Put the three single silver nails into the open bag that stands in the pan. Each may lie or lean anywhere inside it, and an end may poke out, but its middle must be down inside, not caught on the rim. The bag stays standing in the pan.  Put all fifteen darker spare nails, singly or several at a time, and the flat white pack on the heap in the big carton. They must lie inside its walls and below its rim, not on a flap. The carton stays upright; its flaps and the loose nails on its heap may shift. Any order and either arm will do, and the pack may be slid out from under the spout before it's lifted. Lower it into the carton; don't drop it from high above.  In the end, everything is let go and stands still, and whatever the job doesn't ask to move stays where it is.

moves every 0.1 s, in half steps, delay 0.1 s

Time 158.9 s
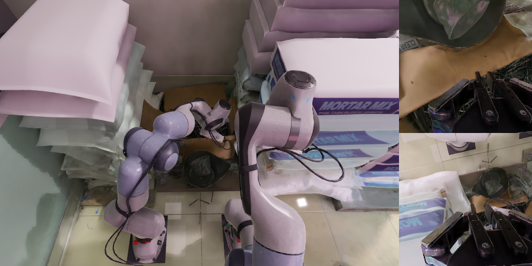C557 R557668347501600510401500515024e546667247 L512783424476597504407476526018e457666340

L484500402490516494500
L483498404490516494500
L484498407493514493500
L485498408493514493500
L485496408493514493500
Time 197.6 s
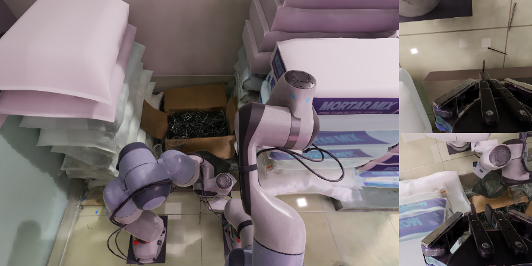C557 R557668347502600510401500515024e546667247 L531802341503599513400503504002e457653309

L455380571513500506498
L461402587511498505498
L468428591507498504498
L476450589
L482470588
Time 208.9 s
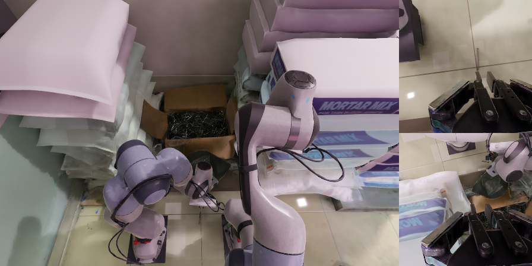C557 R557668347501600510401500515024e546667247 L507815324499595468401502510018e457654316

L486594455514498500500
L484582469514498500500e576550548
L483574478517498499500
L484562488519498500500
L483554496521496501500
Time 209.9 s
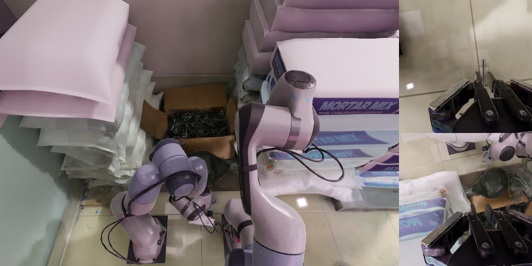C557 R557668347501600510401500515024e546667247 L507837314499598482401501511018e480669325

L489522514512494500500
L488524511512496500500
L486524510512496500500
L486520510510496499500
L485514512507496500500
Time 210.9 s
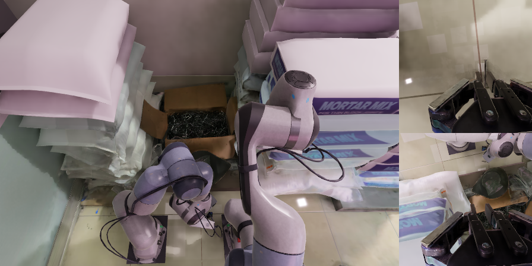C557 R557668347501600510401500515024e546667247 L507841314499599488400500510018e486673324

L487500509
L488500504
L489500502
L492498502
L494498501
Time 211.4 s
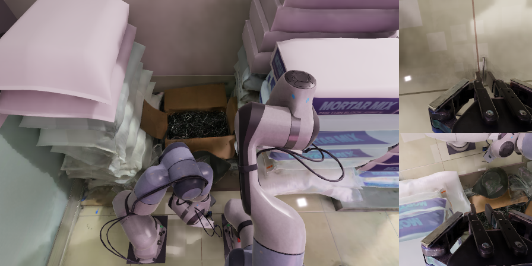C557 R557668347501600510401500515024e546667247 L505842316499599489400500508018e487674324

hold
hold
hold
hold
hold
hold
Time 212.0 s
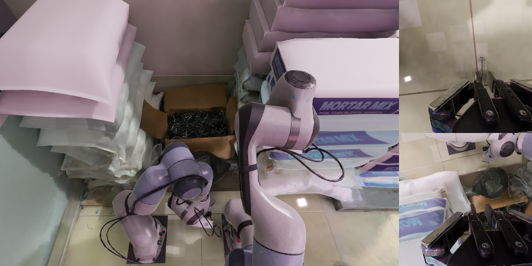C557 R557668347501600510401500515024e546667247 L505842316499599489400500509018e486674324

hold
L502498497
L502498497
L503502495
L503506495
L503510495
L502512497
L502514497
L502516497
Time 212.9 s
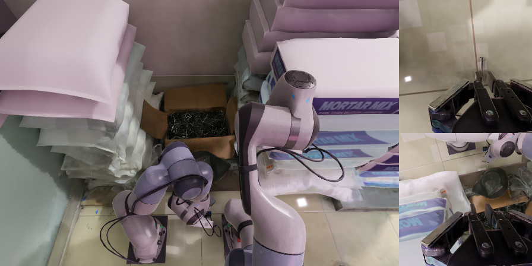C557 R557668347501600510401500515024e546667247 L505842316499599489400500509018e486674325

L504516498
L504518498
L507516497
L508516498
L508514498
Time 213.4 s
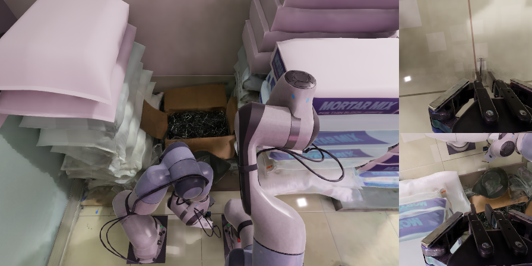C557 R557668347501600510401500515024e546667247 L504843315499599489400500509018e487675325

L510514499
L510514499
L510514499
L510512499
L507510500
L504506500
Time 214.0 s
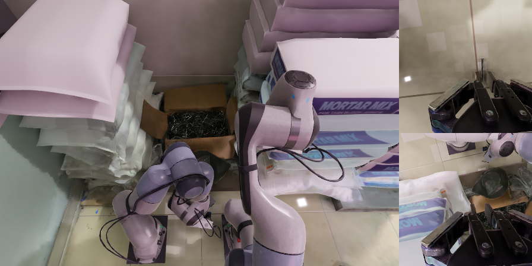C557 R557668347501600510401500515024e546667247 L505844315499599489400500509018e488676326

hold
hold
L502502501500500500482
L502502501500500500482
L500500500500500500483
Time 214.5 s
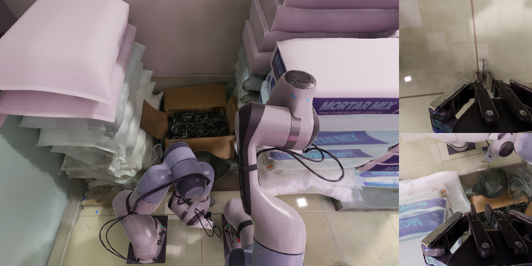C557 R557668347501600510401500515024e546667247 L505844315499599489400500509010e488676326

L500496500
L498496499
L498496499
L498496499
L498496499
L498496499
L498496499
L498496499
L498496499
L498496499
L498496499
L497482501
L499468502
L498426506484502499498
L497386508469502500498
L495362518465500499498
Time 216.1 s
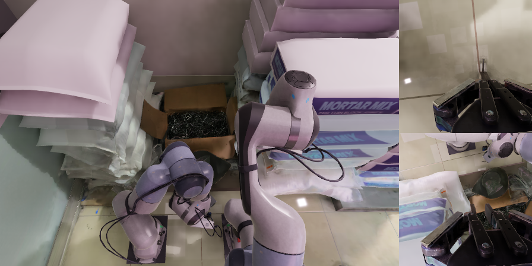C557 R557668347501600510401500515024e546667247 L506842313498599484400500509002e485674326

L484356537468500498498
L470396536484500499498
L468440520
L475476498
L485492486
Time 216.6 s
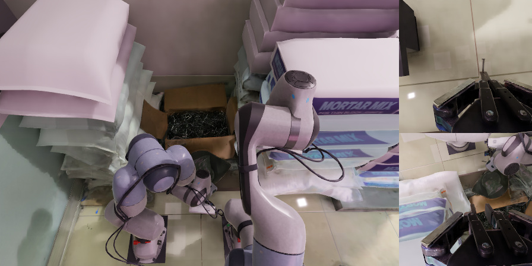C557 R557668347501600510401500515024e546667247 L507823319500595468400503508002e462659325

L493494488
L496494495
L497494498
L497494501
L496494502
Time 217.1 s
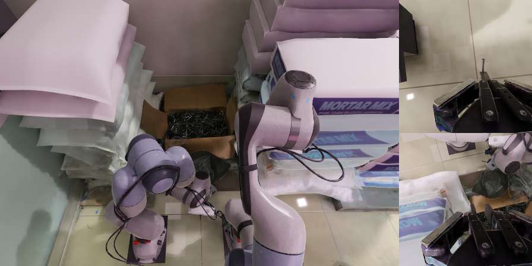C557 R557668347501600510401500515024e546667247 L506823317500594467400503508002e461658324

L497494505
L498496503
hold
hold
hold
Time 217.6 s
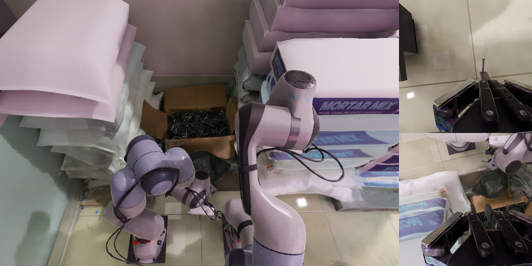C557 R557668347501600510401500515024e546667247 L505822317500595469400503509002e461657322

hold
hold
L500474522
L501446543
L502414572
L501390595
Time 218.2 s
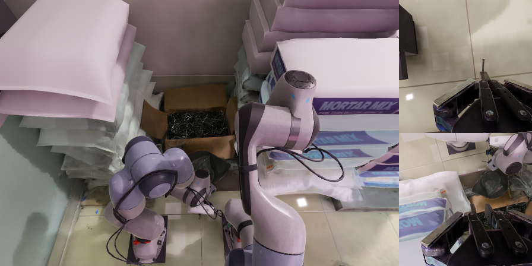C557 R557668347501600510401500515024e546667247 L505819319499594467400502509002e459656318

L500384612
L499386618507500497498
L497400624507506497498
L496414630507512497498
L494438624506526499498
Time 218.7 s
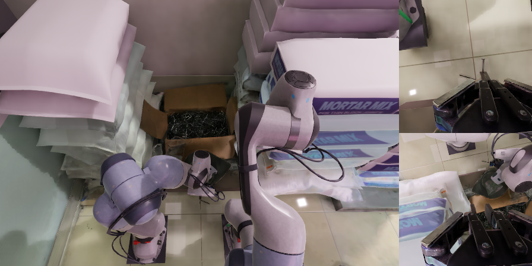C557 R557668347501600510401500515024e546667247 L505799337500595469401503510002e450649300

L494458617507538500498
L495474608507546500498
L497484605506550499498
L500494604506552499498
L502500608504552498498
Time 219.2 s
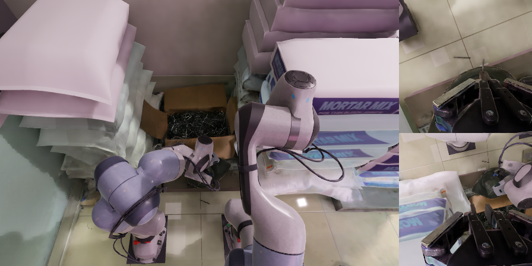C557 R557668347501600510401500515024e546667247 L503789355493597478407502536002e449649299

L503508611502552497498
L504514614502552497498
L502518615503552495498
L503520618503552495498
L505522619503552492498
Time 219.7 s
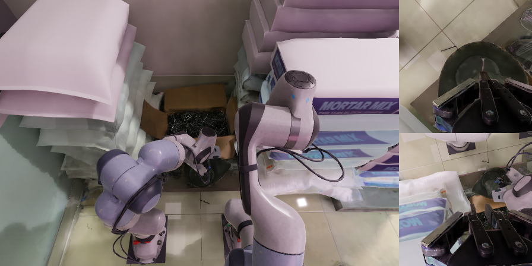C557 R557668347501600510401500515024e546667247 L502786371488598487425500566002e449650306

L505524622504552490498
L505540619504548490498
L503552611503542492498
L504560598503534492498
L507556575500522493498
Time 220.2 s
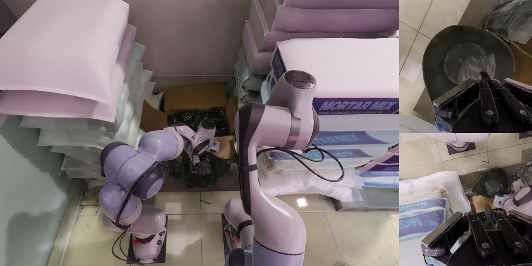C557 R557668347501600510401500515024e546667247 L502787388489599494449499586002e448652316

L506558561499512494498
L506558551499506497498
L505556548
L505554544
L506552539
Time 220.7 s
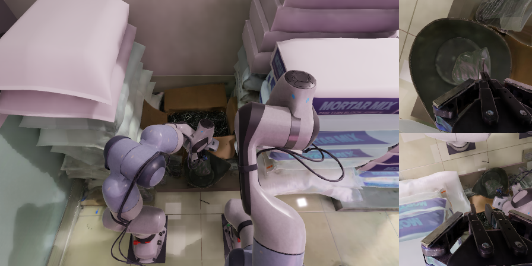C557 R557668347501600510401500515024e546667247 L502793393490599495455500589002e449655324

L505550537
L505550534
L505550534
L506550532
L507544530
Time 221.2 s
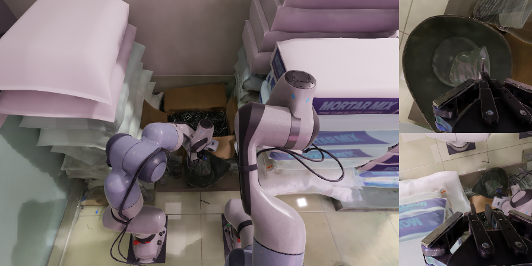C557 R557668347501600510401500515024e546667247 L502796395490599495456500590002e449657328

L508540529
L506534528
L506532528
L506530528
L504530527
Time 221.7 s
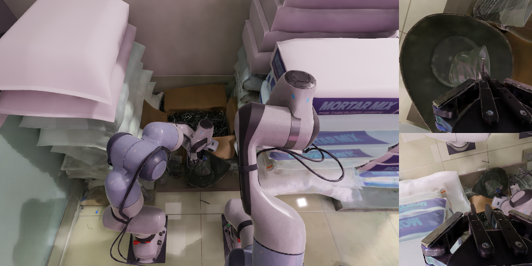C557 R557668347501600510401500515024e546667247 L502798395490599495456500590002e449658330

L506530520
L505528510
L505522503
L503512499
hold
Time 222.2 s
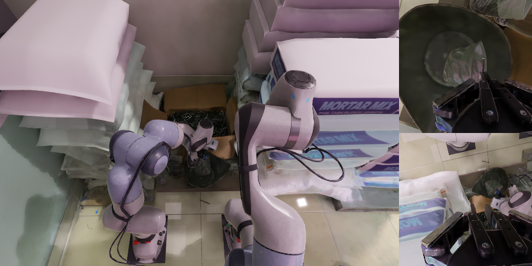C557 R557668347501600510401500515024e546667247 L503802399491599495455500589002e449660334

L497492498
L497490498
L495490497
L495490497
L495490497
L493492496
L494492494
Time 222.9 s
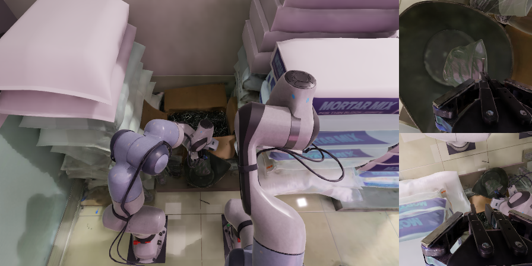C557 R557668347501600510401500515024e546667247 L503802399491599495455501589002e449661335

L494496494
L494498491
L494500491
L495502492
L498500496
